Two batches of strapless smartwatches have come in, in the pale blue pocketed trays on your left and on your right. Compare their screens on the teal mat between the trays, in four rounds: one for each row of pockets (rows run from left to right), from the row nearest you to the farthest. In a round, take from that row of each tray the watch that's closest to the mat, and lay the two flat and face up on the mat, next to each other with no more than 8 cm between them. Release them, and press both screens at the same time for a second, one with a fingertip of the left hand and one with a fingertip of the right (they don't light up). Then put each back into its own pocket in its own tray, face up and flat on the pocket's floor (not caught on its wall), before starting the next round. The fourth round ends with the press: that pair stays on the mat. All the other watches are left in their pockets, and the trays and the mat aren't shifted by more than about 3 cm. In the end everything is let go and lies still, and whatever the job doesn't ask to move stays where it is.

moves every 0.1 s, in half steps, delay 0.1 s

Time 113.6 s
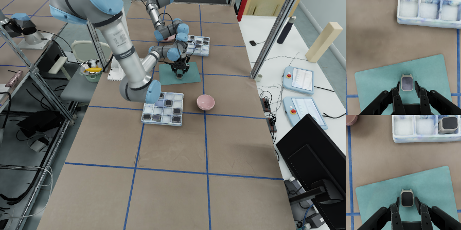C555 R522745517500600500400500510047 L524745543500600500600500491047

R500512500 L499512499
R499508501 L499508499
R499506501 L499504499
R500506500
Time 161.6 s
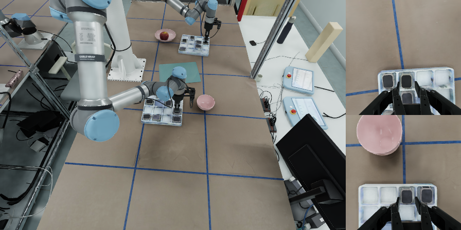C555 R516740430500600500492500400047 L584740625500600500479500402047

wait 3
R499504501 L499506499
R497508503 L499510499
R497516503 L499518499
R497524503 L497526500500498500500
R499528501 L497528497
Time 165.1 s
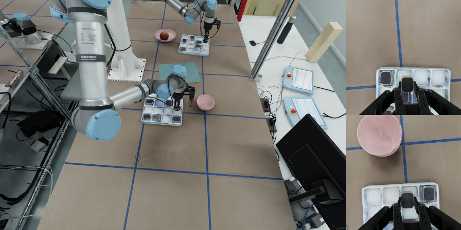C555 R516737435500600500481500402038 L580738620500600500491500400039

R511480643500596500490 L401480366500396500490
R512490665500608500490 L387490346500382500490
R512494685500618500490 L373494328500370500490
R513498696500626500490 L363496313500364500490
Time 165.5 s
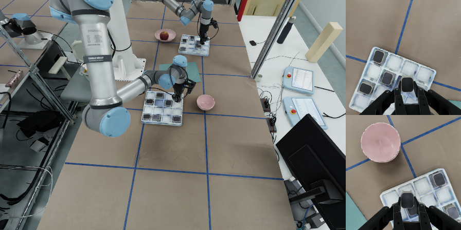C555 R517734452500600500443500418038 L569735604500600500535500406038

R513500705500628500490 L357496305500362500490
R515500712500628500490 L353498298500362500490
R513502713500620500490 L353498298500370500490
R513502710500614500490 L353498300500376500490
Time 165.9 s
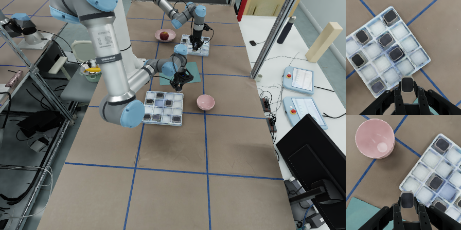C555 R519734477500600500409500458038 L552735581500600500580500440038

R511510701500598500490 L362504312500392500490
R511516689500586500490 L368512320500408500490
R509530668500562500490 L382526339500432500490
R509540651500544500490 L394536356500452500490
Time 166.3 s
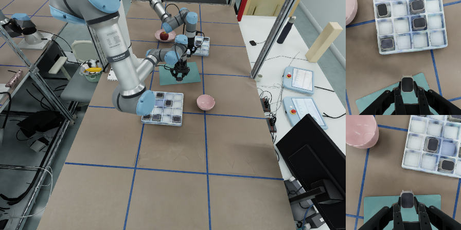C555 R521736500500600500400500497038 L535736559500600500598500480039

R506550619500526500490 L416548388500472500490
R504556595500514500490 L434552413500484500490
R503554564500508500490 L457550440499492499490
R501550540 L472546463
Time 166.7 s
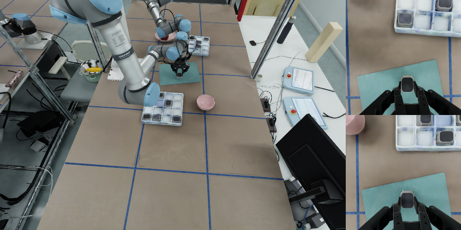C555 R522741514500600500400500508038 L526742546499600500600501492039

R501538523 L485534478
R499526513 L493524487
R499516507 L496514493
R499510504 L497506494
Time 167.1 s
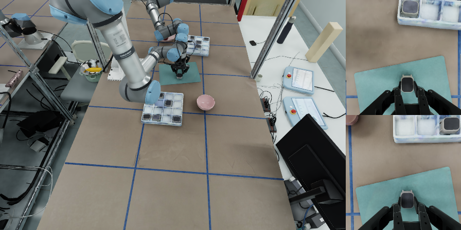C555 R522746516500600500400500509038 L524746544500600500600500492039

R499504504500500500514 L498502496500500500514
R500502503500500500509 L498500496500500500509
R499498501500500500509 L498498496500500500509
R500494500500500500509 L500496497500500500509
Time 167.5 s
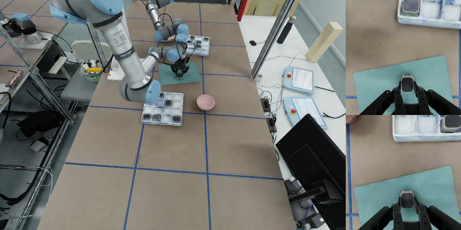C555 R522746517500600500400500509038 L524746544500600500600500492039

R500490500500500500509 L500492497500500500509
R500488500 L500488500
R500486500500498500460 L500488500500500500460
R500486500500498500460 L500486500500500500460
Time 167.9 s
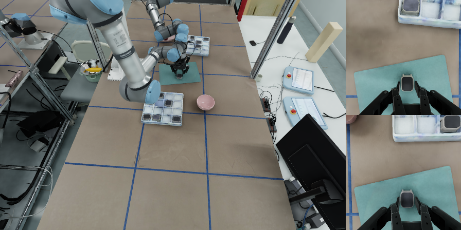C555 R522746517500600500400500509047 L524746543500600500600500493047

R501488499500500500460 L501488501500500500460
R501490499 L501492501
R501492499500500500462 L503494503500500500462
R501494499500500500476 L503496503500500500477
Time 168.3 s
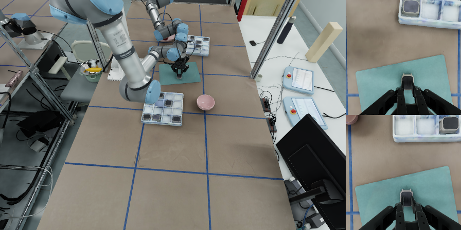C555 R521745517500600500400500508010 L523745543500600500600500493009

R503494497500500500490 L504496501500500500491
R503496497500500500493 L504496501500500500493
R501496499 L504498501
hold
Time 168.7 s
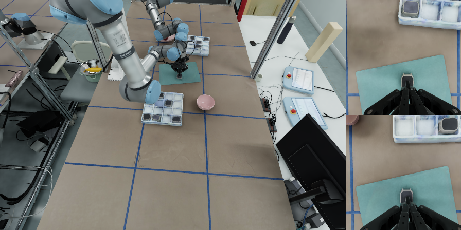C555 R522744517500600500400500508000 L524744543500600500600500493001

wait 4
R500504500
R500508500 L499504501
R500510500 L499506501
R500512500 L499508501
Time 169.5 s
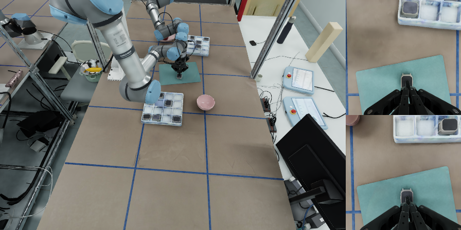C555 R522744517500600500400500508000 L524744543500600500600500492001

R500510500 L499508501
R500508500 L499508501
R499506501 L497506500
R499506501 L497506500
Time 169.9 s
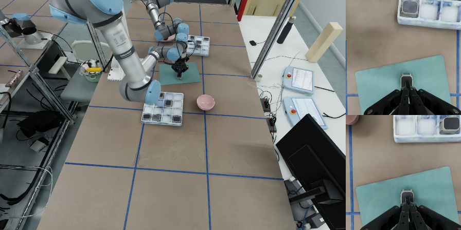C555 R522745517500600500400500508000 L524745544500600500600500492001

R499504501 L497506500
R499504501 L497504500
L497504500
hold
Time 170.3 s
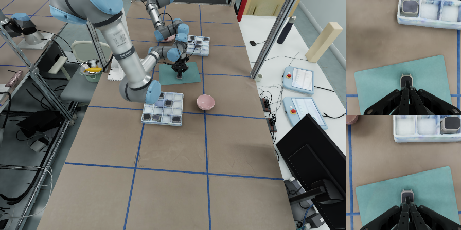C555 R522745517500600500400500508000 L524745544500600500600500493001

R500500500 L500500500
hold
R498492496 L500498500
R496482493 L499496501
R493474487 L500494503
R494476489 L500492503
R495480490 L500494503
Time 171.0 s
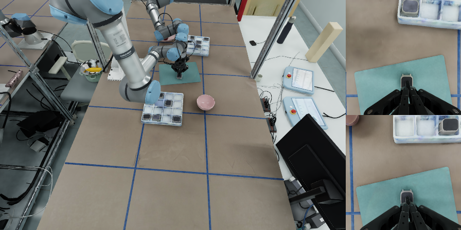C555 R521744516500600500400500508000 L524745543500600500600500493001

R498488493 L500494503
R501492496 L502496504
R501496496 L502498504
R503496497 L502498504
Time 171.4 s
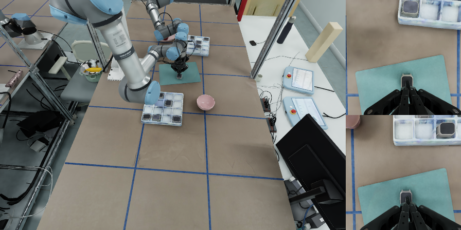C555 R521742515500600500400500508000 L524745544500600500600500493001

R501498499 L503498503
R501498499
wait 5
R500506500 L499502499
R500512500 L499504499
R500516500 L499506499
R500522500 L499508499
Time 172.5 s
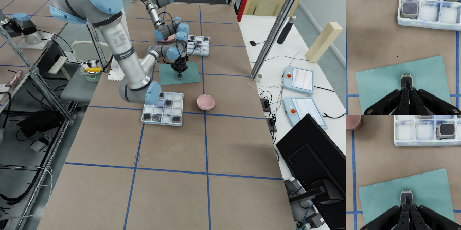C555 R521743515500600500400500508000 L524744544500600500600500493001

R497520500 L499508499
R497516500 L499506499
R497512500 L497506497
R497508500 L497504497
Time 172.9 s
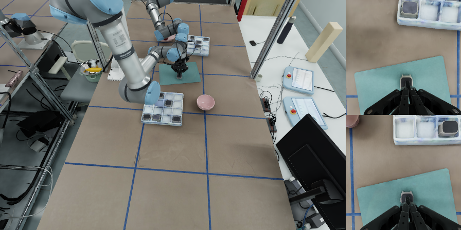C555 R522744515500600500400500508000 L525745544500600500600500493001

R497506500 L496504499
R499504501 L496502499
L496502499
L496502499
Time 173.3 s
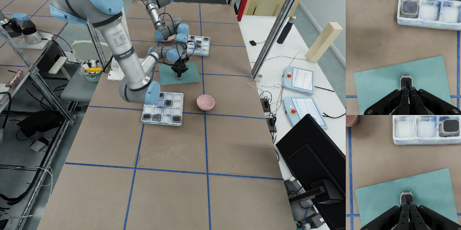C555 R521745515500600500400500508000 L525745544500600500600500493001

L496502499
L496502499
L497502497
L497502497
L496502499
L496502499
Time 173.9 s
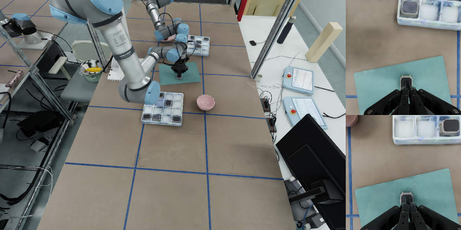C555 R521745515500600500400500508000 L525745544500600500600500493001

L496502499
L496502499
L496502499
L496502499
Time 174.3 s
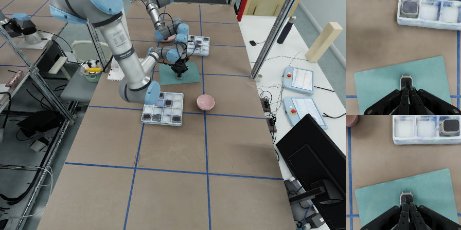C555 R521745515500600500400500508000 L525745544500600500600500493001

L496502499
L496502499
L496502499
L496502499
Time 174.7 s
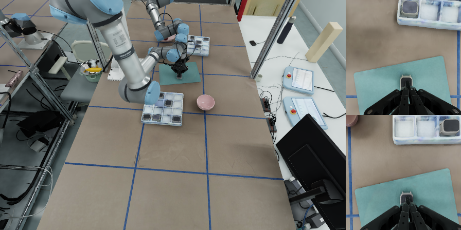C555 R521745515500600500400500508000 L525745544500600500600500493001

R499488501 L496492499
R499478501 L496482499
R499454499 L497456500
R500432497 L497434503
R501408484500500500540 L502410518500500500540
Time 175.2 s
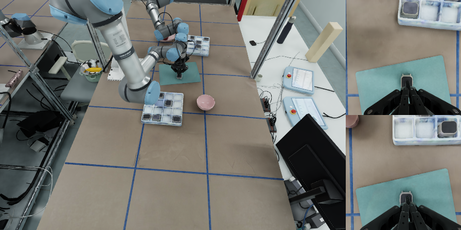C555 R521742515500600499400500508000 L524743544500600500600500492001

R502392469500500500540 L505394532500500500540
R500382450500500500540 L507384551500500500540
R498378438500500500540 L508380565500500500540
R497386428500500500540 L506390575500500500540
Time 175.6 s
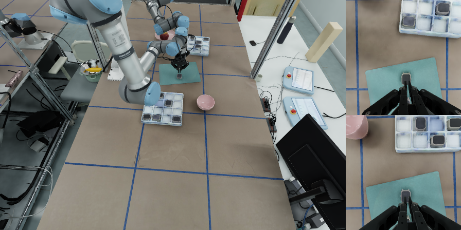C555 R521730511500600499400500508023 L524730548500600500600500492023

R495398421500500500540 L507400580500500500540
R495422424500500500540 L506426578500500500540
R495444429500500500540 L506446572500500500540
R497466448500500500540 L506468555500500500540
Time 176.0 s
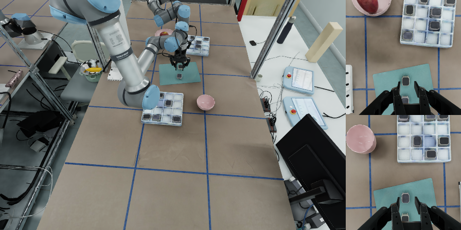C555 R520719502500600499400500508057 L525719556500600500600500492055

R499480463500500500531 L504480540500500500533
R499488477501500499517 L504490525500500500518
R501492487501500499509 L503494514500500500508
R501494493501500499505 L503496508500500500506
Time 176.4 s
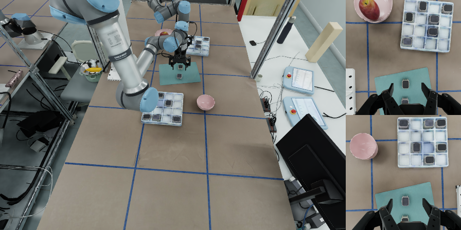C555 R520717498500600499400500508087 L525717561500600500600500492086

R501494496 L503498506
R503494497 L502498504
R503496497 L502498504
R504496498
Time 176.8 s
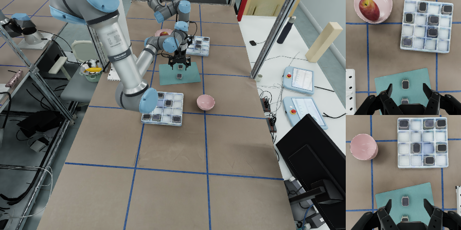C555 R520717498501600500400501508088 L525717561500600500600500492088

R503498500
hold
hold
hold
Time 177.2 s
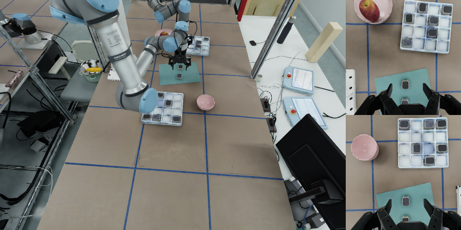C555 R520716498501600500400501508088 L526717562500600500600500492088

hold
hold
hold
hold
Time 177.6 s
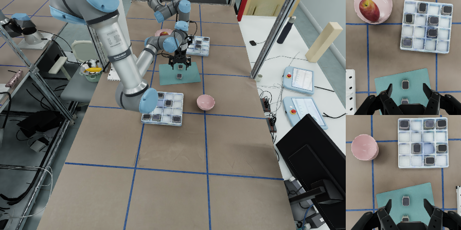C555 R520716498501600500400501508088 L526717562500600500600500492088

hold
hold
hold
hold
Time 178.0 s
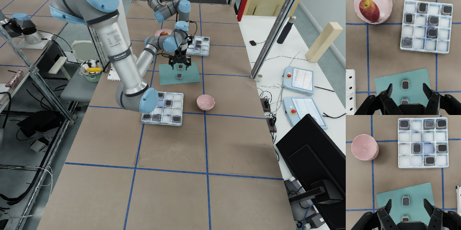C555 R520716498501600500400501508088 L526717562500600500600500492088

hold
hold
hold
hold
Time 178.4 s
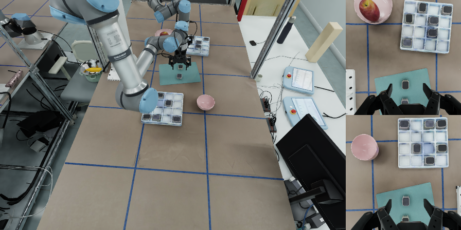C555 R520716498501600500400501508088 L526717562500600500600500492088

done
